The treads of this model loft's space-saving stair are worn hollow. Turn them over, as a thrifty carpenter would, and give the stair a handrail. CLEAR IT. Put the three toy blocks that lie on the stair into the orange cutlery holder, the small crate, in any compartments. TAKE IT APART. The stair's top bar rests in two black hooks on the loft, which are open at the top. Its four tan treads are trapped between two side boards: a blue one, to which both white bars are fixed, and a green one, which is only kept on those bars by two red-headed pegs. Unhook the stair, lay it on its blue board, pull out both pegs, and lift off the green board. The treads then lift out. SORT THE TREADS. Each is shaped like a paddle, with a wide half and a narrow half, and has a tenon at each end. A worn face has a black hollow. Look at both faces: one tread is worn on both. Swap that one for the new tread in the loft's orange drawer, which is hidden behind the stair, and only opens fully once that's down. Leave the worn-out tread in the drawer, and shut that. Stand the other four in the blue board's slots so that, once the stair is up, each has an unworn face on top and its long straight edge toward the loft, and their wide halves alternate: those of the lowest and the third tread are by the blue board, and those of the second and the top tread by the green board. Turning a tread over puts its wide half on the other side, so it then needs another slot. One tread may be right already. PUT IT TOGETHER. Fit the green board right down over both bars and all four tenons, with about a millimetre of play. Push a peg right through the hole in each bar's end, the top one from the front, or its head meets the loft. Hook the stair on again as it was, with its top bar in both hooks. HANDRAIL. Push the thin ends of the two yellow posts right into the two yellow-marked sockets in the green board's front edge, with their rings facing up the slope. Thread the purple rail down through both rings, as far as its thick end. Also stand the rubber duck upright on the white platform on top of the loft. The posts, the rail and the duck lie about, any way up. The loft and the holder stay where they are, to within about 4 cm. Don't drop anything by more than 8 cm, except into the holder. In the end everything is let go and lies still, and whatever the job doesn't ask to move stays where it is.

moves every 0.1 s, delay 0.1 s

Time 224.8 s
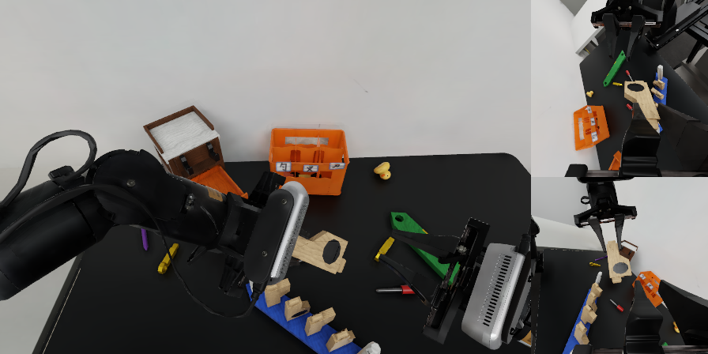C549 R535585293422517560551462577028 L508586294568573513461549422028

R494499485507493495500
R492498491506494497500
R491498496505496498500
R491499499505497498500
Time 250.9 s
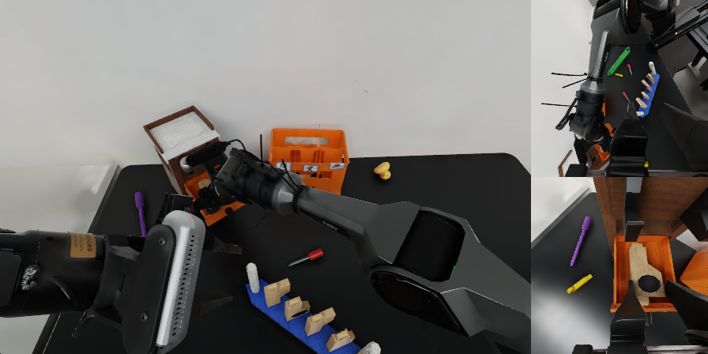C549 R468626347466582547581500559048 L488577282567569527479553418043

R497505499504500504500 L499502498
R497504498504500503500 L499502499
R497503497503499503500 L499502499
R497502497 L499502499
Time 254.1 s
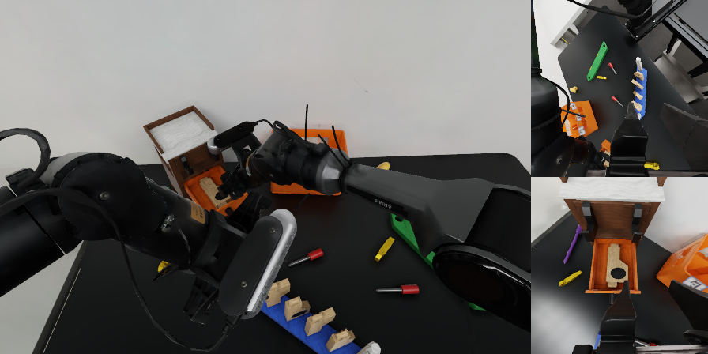C549 R483616351464580548579499561061 L500588286553585505448537423043

R546493508493496497500 L524521500499514510500
R545492506494495497500 L523521499499514510500
R543491504494494499500 L525524498499514511500
R543490502494493499500 L526527496500515511500
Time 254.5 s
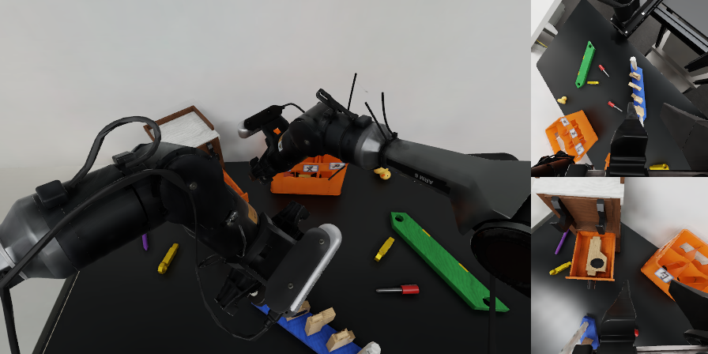C549 R497612355465583543577500564061 L507595286543590496434528430043

R536492500495494500500 L523525496500514510500
R528494498496495500500 L523528494500515510500
R521496496496496501500 L524530493500516511500
R514499496496497501500 L521527493500514509500
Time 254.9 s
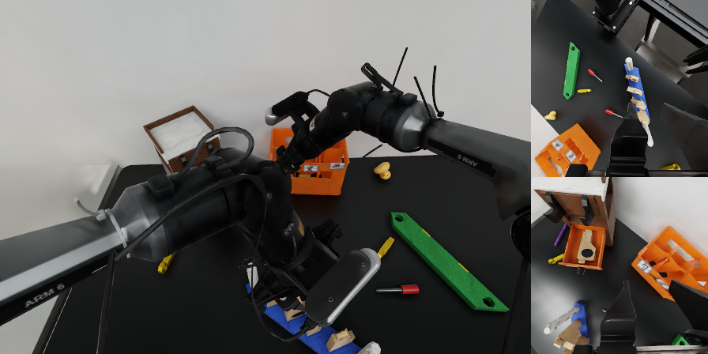C549 R508607357462584539573501569061 L514604285531595490422519440043

R509502496496498501500 L520529491500514509500
R505503496497499500500 L519529490500514509500
R502504496 L519528489500514509500
R502504496 L513519492500510506500
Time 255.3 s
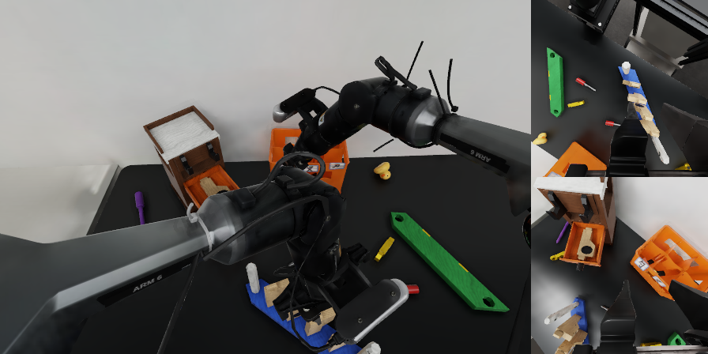C549 R510606357461584537571502570061 L521614282519597485413509451043

R502504496 L510516494501508504500
R502504496 L508514494501507503500
R502504496 L509515494501507503500
R502504496 L509514495501506503500
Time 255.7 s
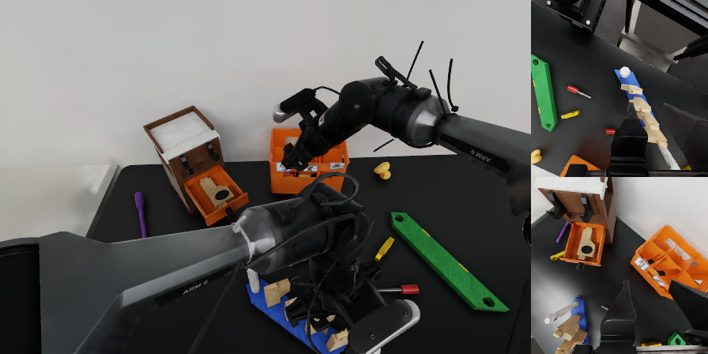C549 R511606356461584537571502570061 L523620280512598484409504458043

R502504496 L509511496501506502500
R501503497 L508509497501505501500
R501502499 L507506498501504501500
L506507498501504500500
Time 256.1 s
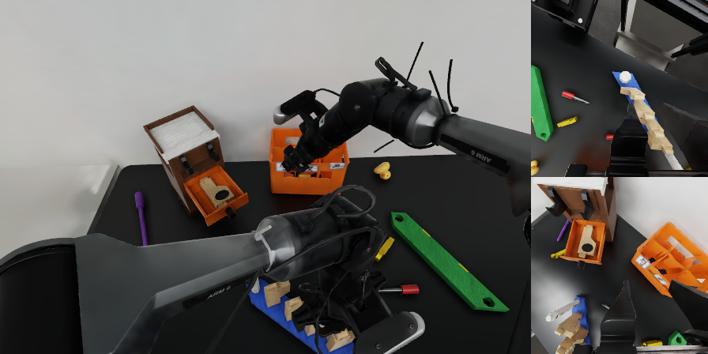C549 R511607355461585535571503570061 L524624279508598483408501461043

L506507498501504500500
L506509497500503500500
L506507498
L506505499
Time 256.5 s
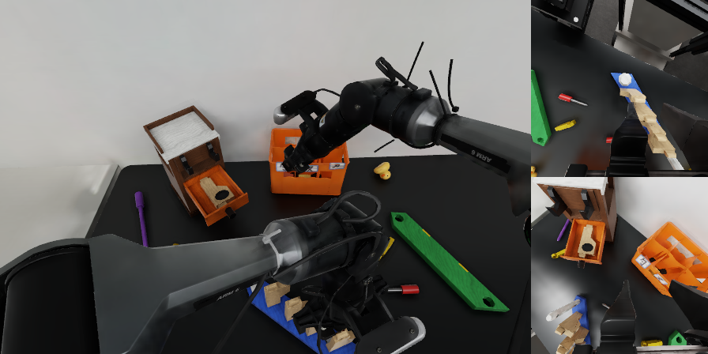C549 R511607355461585535571504570061 L524626278506598483407499463043

L505502499
L505501499501503499500
L505501499501503499500
L506501499501502499500
L506501500501502498500
L506501500501502498500
L506501500
L505501500
L505501500
L504501499
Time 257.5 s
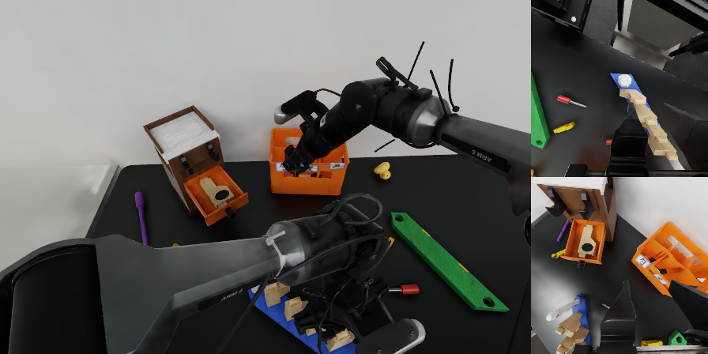C549 R511607355461585535571504570061 L525626278506598483407499464043

L504501499
L504501499
L504501499
L503501499
L504501499
L503500500
L503500500
L503500500
L503500500
L503500500
L502500500
L502500500
L502500500
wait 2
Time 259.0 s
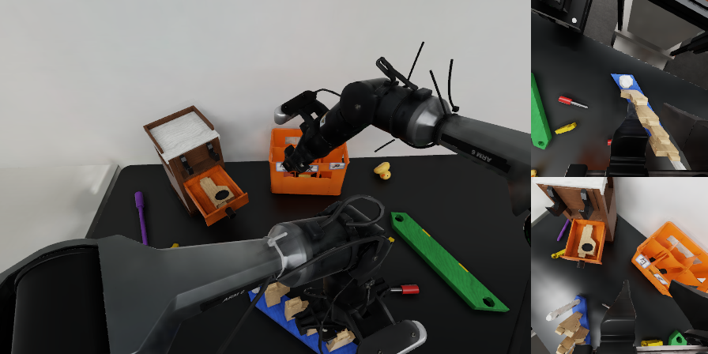C549 R511607355461585535571504570061 L525627278506598483406500465043

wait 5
L501501500
L502503501
L502504501
L502504502500500499500
L501503501
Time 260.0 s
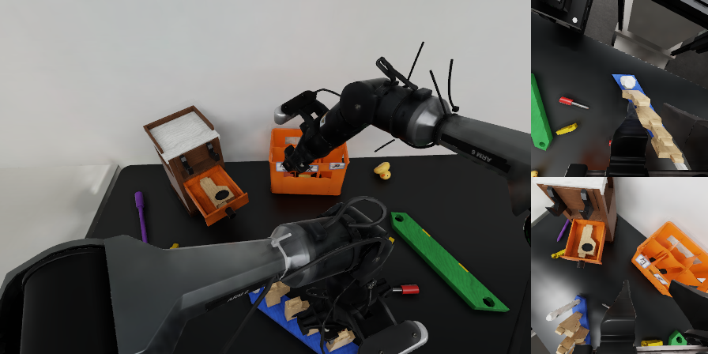C549 R511607355461585535571504570061 L526627278506598483406500465043

hold
hold
hold
L498501499
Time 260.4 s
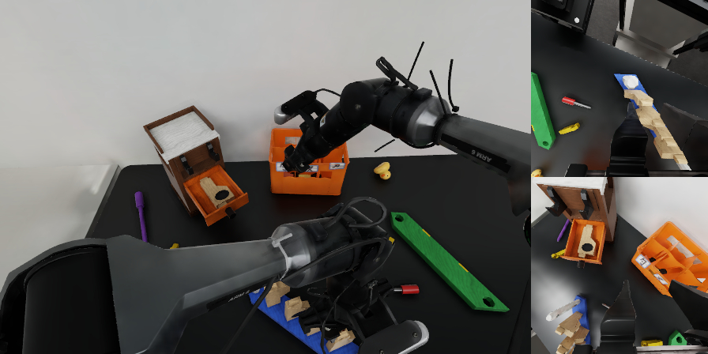C549 R511607356461585535571504570061 L527628279508598484406501465043

hold
L498501499
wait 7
L501502500
L501504500
L501508499
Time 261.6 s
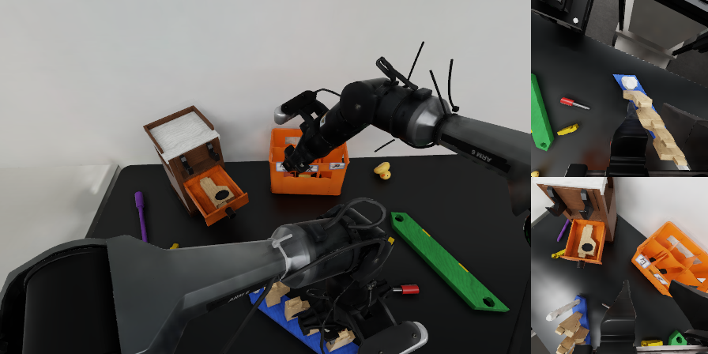C549 R511607356461585535571504570061 L527628278507598483406501465043

L501512499
L501514498
L501513498
L501511498
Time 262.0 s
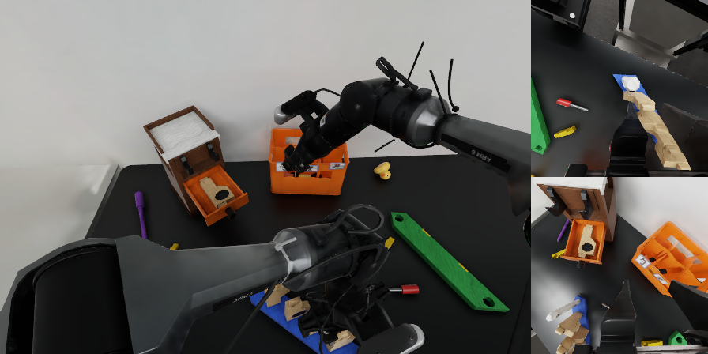C549 R511607356461585535571504570061 L527631278507598483406501465043

L502510498
L502510497
L502509497
L501507497
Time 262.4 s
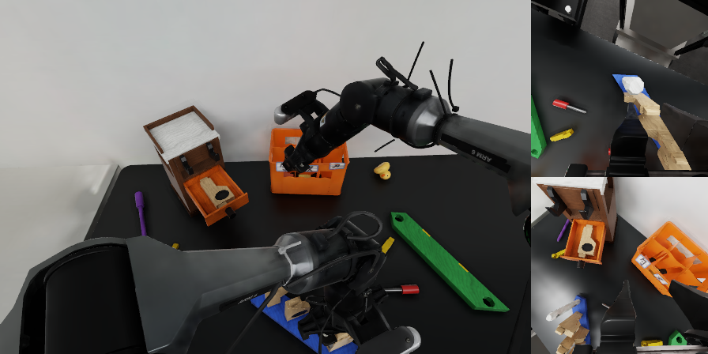C549 R511607356461585535571504570061 L527635278507598483407501464043

L501505497
L501504498
L501503498
L501502498
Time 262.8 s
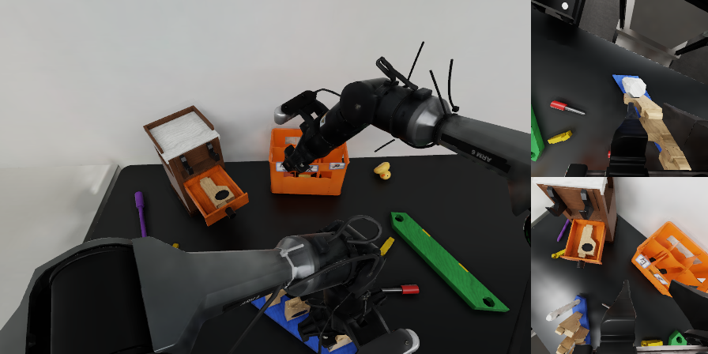C549 R511607356461585535571504570061 L527636278508598483407501464043

L501501498
L501501498
L501501498
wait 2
R500500500500500500505 L501500499500501500495
R500500500500500500505 L501500499500501500495
L501500499500501500490
L501500499500501500490
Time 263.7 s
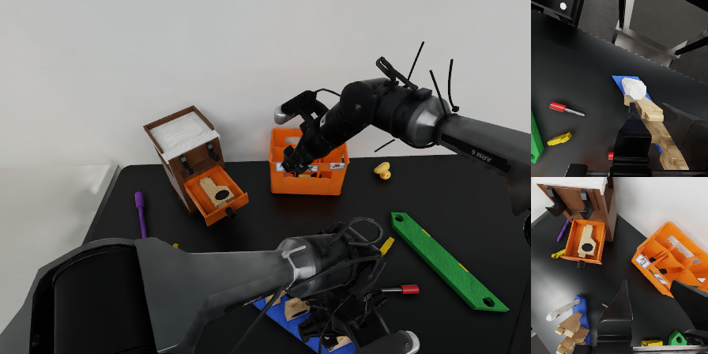C549 R511607356461585535571504570065 L527636277507598483406501465037

L501499500500500500490
L501499500500500500490
L501499500501500499490
L501499500501500499495
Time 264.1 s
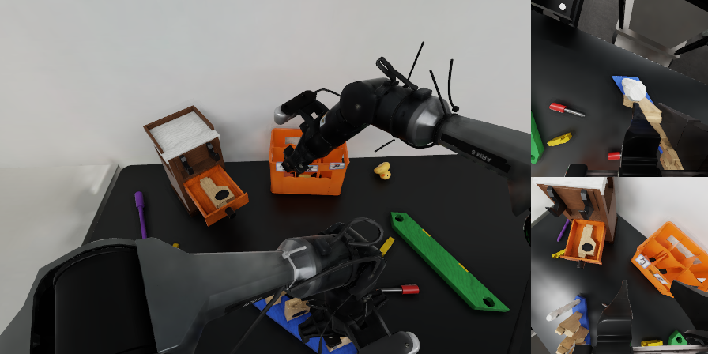C549 R511607356461585535571504570065 L527637277507598483406501465028

L501499500500500500495
L500497500500500500495
L500495500500500500505
L501489500
L501484500
L492479497
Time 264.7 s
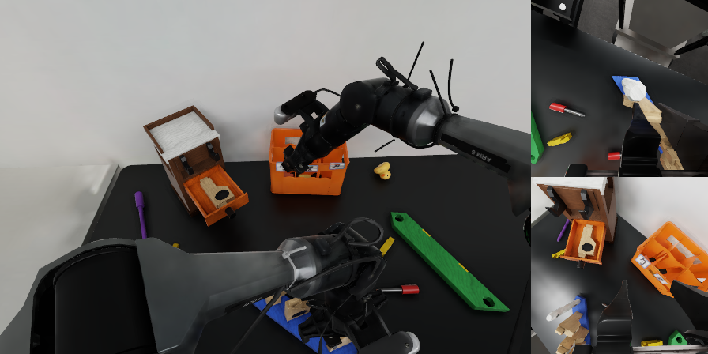C549 R511607356461585535571504570065 L527636277507598483406501465028

L484474493
L472476488
L463481485500498500500
L470488489
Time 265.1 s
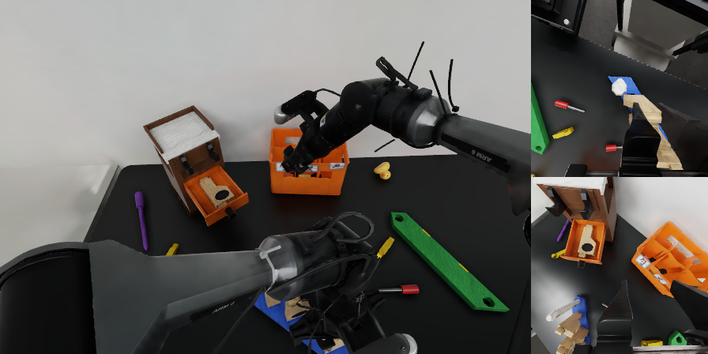C549 R511607356461585535571504570065 L522630275508598483406502466028

L483482494500493498500
L494474497499488495500
L504463500498483492500
L511457502497480491500
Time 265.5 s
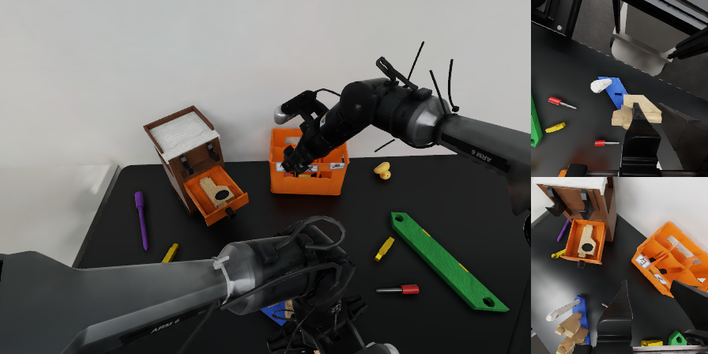C549 R511607356461585535571504570065 L516624271511598483408504460028

L510465503497483493500
L510462502497484493500
L510458501496483493500
L509462501496485494500
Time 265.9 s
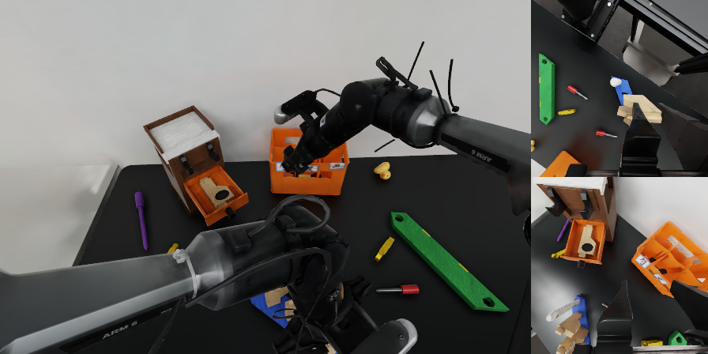C549 R511607356461585535571504570065 L520614272522596484417510445028

L509459502495482492500
L508456502495480491500
L507462505495477491500
L506469507496476491500
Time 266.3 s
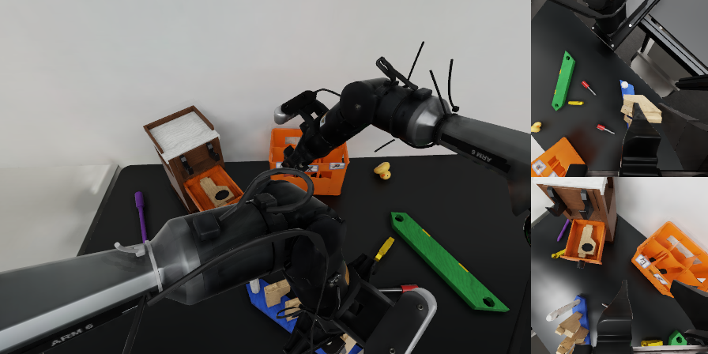C549 R511607356461585535571504570065 L523602272533593485430513430028

L505480510497475492500
L505486513498474492500
L504490514498474492500
L503491515498474491500
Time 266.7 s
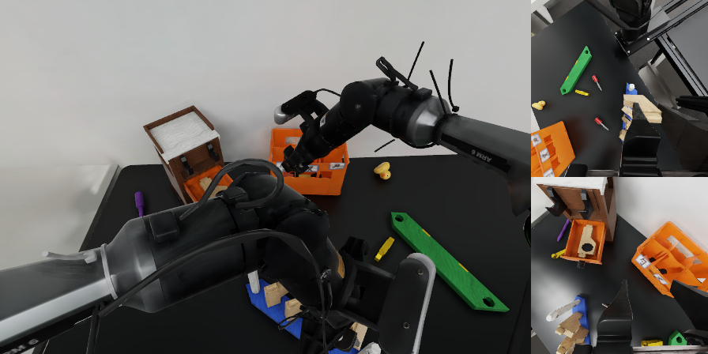C549 R511607356461585535571504570065 L525597273542590491451514414028

L502490516498475491500
L502489516498475490500
L502488516498475489500
L501488516497475488500
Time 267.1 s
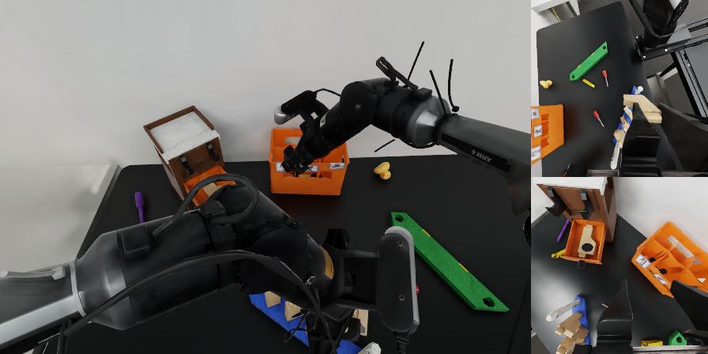C549 R511607356461585535571504570065 L525596277551586500477514404028

L501487515497476487500
L501485514496477487500
L501484513496478486500
L501483512496479485500
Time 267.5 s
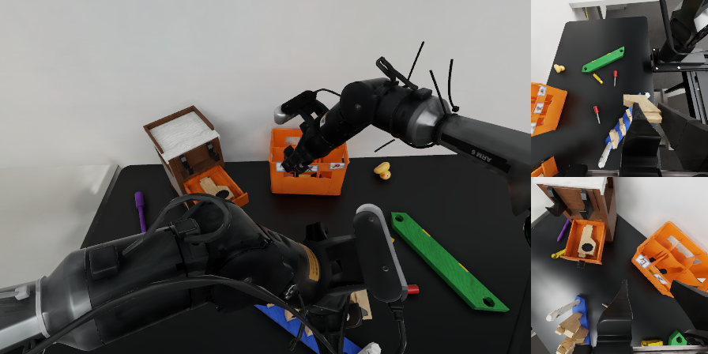C549 R511607356461585535571504570065 L525594281559580510504510401028

L500482512496479484500
L500482511495480483500
L499481511494480483500
L499480510494481482500
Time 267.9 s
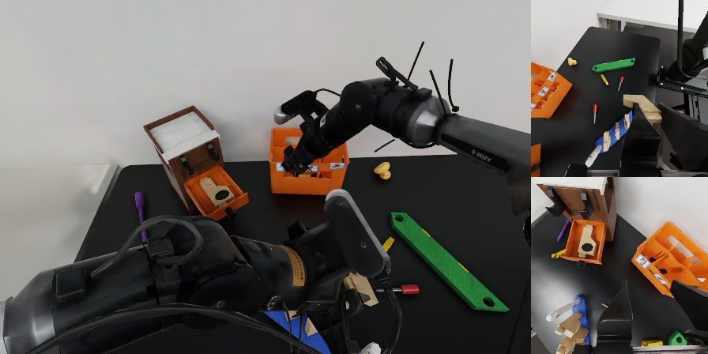C549 R511607356461585535571504570065 L525591283567572520528501404028

L499479509494482481500
L498478509494483481500
L498477508493484480500
L497476507492485480500
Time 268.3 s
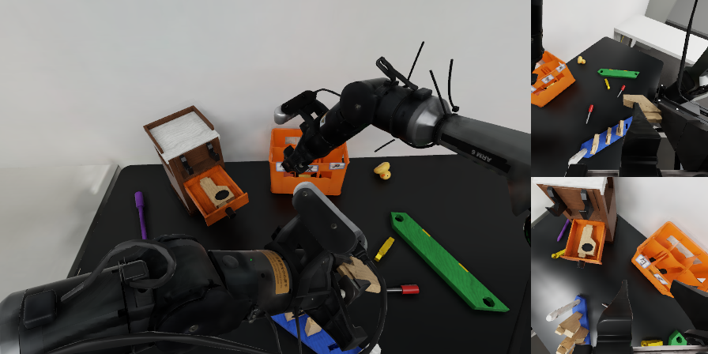C549 R511607356461585535571504570065 L524588286573562528545486412028

R503493497499502503500 L497476506492486479500
R507487495498503505500 L496475505492487478500
R512475490497505509500 L496476504492488479500
R517466485496507511500 L496477503492490481500
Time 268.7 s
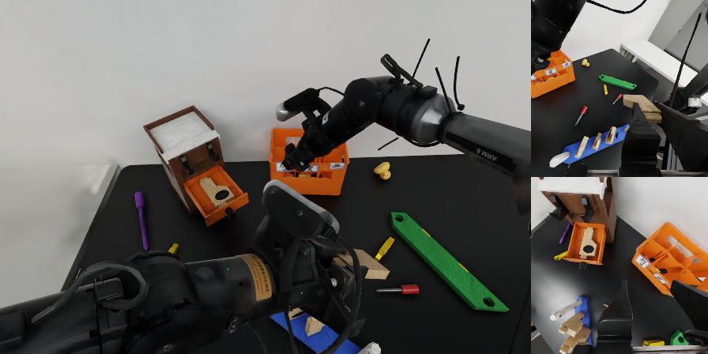C549 R512605355459584535572507569065 L523583287579550534554469422028

R518464483496507512500 L496479502493491483500
R517464481496507512500 L496480502494492484500
R516465479496507513500 L496480502494493484500
R516465478495506514500 L495480502494493484500
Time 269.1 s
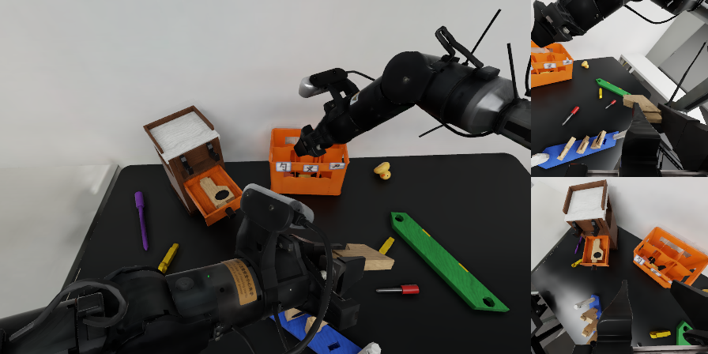C549 R517592351451579536576519562065 L522580287583541538555454430028

R512474483496505510500 L496483501496495487500
R511474482497504510500 L496483501496495486500
R511473478497504511500 L495482501495496486500
R513468475496505513500 L494480501495496485500
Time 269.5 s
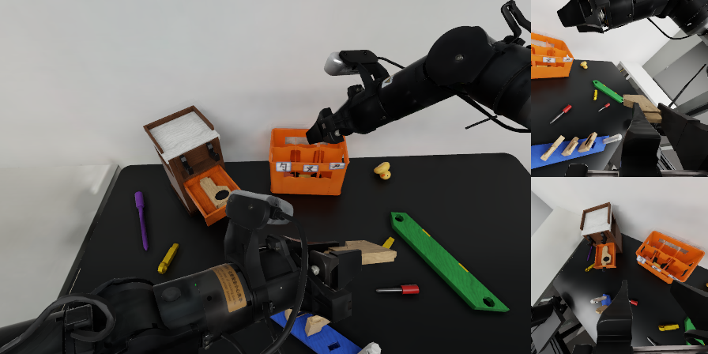C549 R522582346443573537576530557065 L521577287585533542553442439028

R510475480497504511500 L495482501497497488500
R509475479498503511500 L495482501497497487500
R509474476498503512500 L494482500497497486500
R511469473498503513500 L492481500496496484500
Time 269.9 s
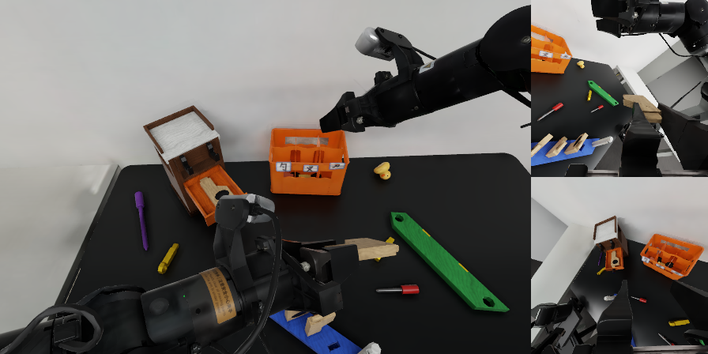C549 R525572340436566539574541553065 L519575287586527543548432445028

R508475478498502510500 L494482500498497487500
R506476476498502511500 L493481500497497487500
R506476472498502512500 L493481499495497486500
R507473468497503514500 L492480498494497484500
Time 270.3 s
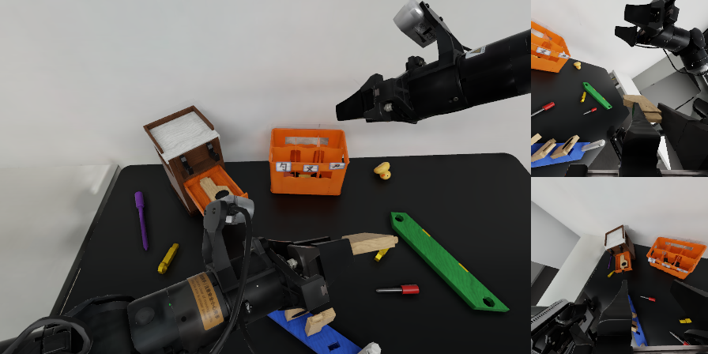C549 R528562333429558541570550550065 L517572287587519545542424450028

R504480476498502510500 L494483499496498487500
R501484472495502511500 L493482498495499486500
R498488466492501512500 L491481497494499484500
R498489464491501513500 L491481496494499483500
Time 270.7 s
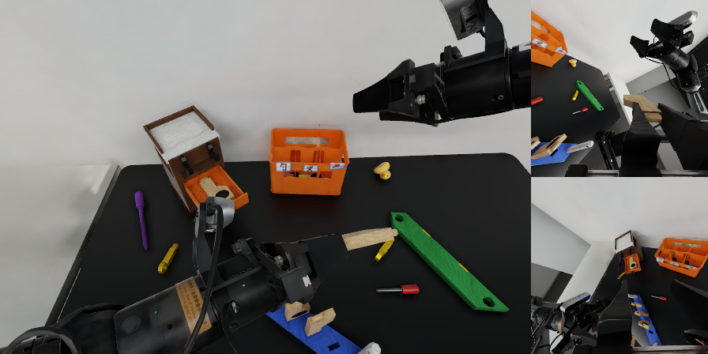C549 R530554325424550542565560548065 L515569286588511546533415458028

R496491459490501514500 L490479495495500483500
R494494457488501514500 L489479495495500482500
R494497459487501513500 L490480494495501483500
R494498458486500513500 L489480494495501482500
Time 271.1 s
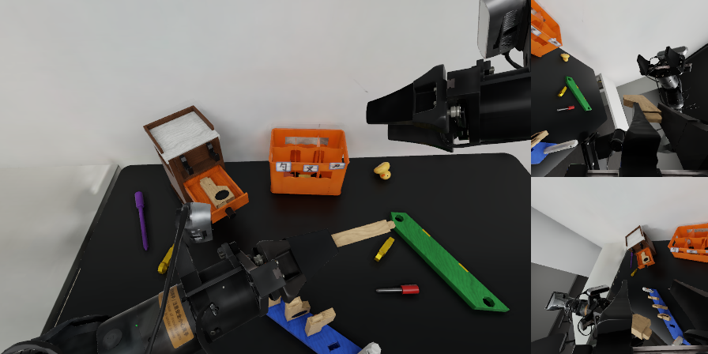C549 R529550312418542539556573540065 L512566285588501547519408467028

R493499455486500514500 L488479493494502482500
R493500458487499512500 L489480493495502483500
R494501459486499512500 L489480492495503483500
R494502461486498511500 L489481492495503484500
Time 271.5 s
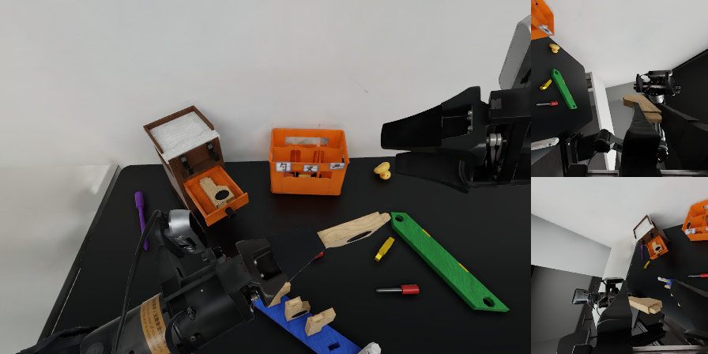C549 R528549300413535535546584529065 L509563284588491547503403475028

R495503463487498511500 L489482492496503485500
R496503471490498509500 L491484493497503488500
R495504476491498507500 L492485493498503489500
R494504480492498506500 L492486493498503489500
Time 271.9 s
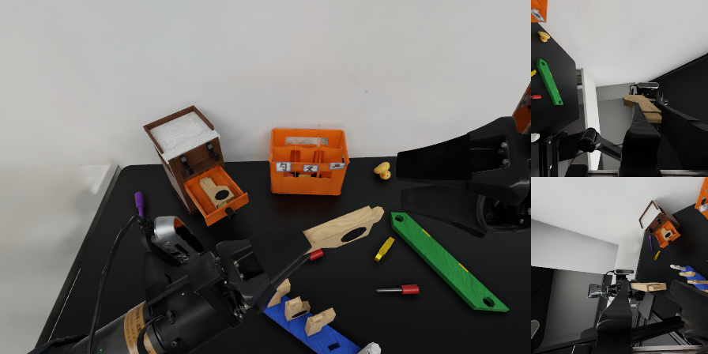C549 R527548289410530531536591520065 L507560282587483547490402483028

R494505482493498505500 L492486493499503490500
R495504486494499505500 L493487494499502491500
R496504489495500504500 L494487494500502492500
R497503491495501504500 L494488494500502492500
